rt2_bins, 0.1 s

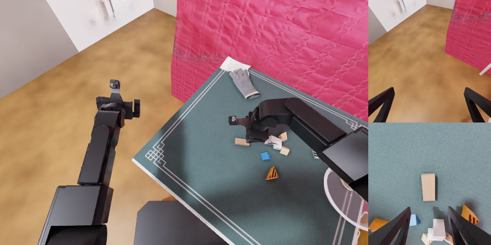R 497 -238 77, 2 2 -100, 98 -18 1, 54. L 613 260 149, 84 8 -54, 1 -99 -14, 99. Base. Camera 218 26 667, 50 -1 -87, -1 -100 1

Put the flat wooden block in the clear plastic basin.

0 128 131 119 128 130 128 119 128 128 128 128 128 128 2 128 128 128
